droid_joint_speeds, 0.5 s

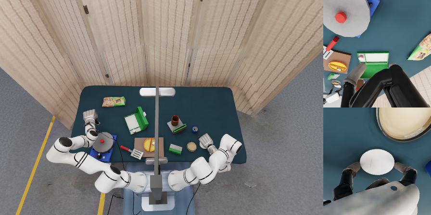R joints 37 -78 -33 -91 -62 82 -38, 293 -381 13, 13 -26 -96, 86 51 -2, 72, tips 13 81 137, 5 144 152, -8 78 94, -25 81 77, -43 76 77. L joints -46 -36 -16 -113 -3 43 47, 432 413 221, 15 -43 -89, 94 35 0, 44, tips 22 91 124, 45 128 144, 34 76 79, 51 74 70, 61 80 51. Camera -149 -3 1396, 49 -3 -87, -5 -100 1

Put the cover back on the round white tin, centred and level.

[0.05, 0.12, -0.01, -0.18, -0.02, 0.03, -0.04, 0.47, 0.000, 0.000, 0.000, 0.000, 0.000, 0.000, 0.000, 0.000, 0.000, 0.000, 0.000, 0.000, 0.000, 0.000, 0.000, 0.00, 0.00, 0.00, 0.00, 0.00, 0.00, 0.00, 0.50, 0.000, 0.000, 0.000, 0.000, 0.000, 0.000, 0.000, 0.000, 0.000, 0.000, 0.000, 0.000, 0.000, 0.000, 0.000]
